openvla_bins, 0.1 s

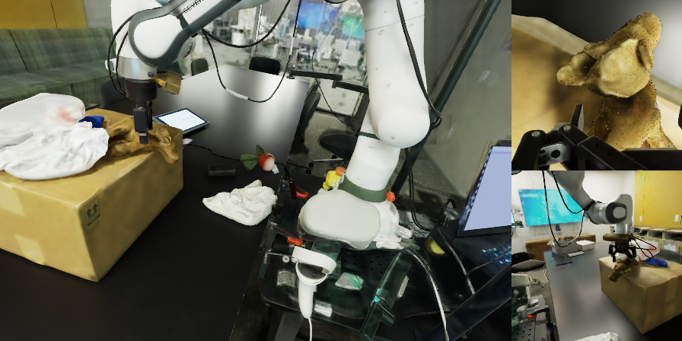R -312 -96 711, -14 84 52, 23 54 -81, 90. Camera 647, 16 -84 -52

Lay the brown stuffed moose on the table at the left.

128 129 129 128 128 128 254
